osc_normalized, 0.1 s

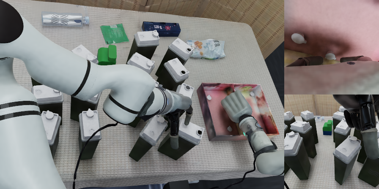R 385 -434 22, 11 -33 -94, 95 31 0, 32, tips -13 96 120, -29 121 145, -31 81 89, -41 86 70, -56 84 59. L 231 -97 234, -61 -33 -72, 72 -60 -34, 93, tips -11 71 140, -1 152 148, 13 80 96, 28 85 79, 41 88 64. Camera -5 199 853, 47 -28 -83, -14 -96 25

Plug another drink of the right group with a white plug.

[-0.002, 0.001, -0.008, 0.000, 0.000, 0.000, 0.22, 0.000, 0.000, 0.000, 0.000, 0.000, 0.000, 0.000, 0.000, 0.000, 0.000, 0.000, 0.000, 0.000, 0.000, 0.000, 0.001, 0.000, -0.016, 0.000, 0.000, 0.000, -1.00, 0.000, 0.000, 0.000, 0.000, 0.000, 0.000, 0.000, 0.000, 0.000, 0.000, 0.000, 0.000, 0.000, 0.000, 0.000]
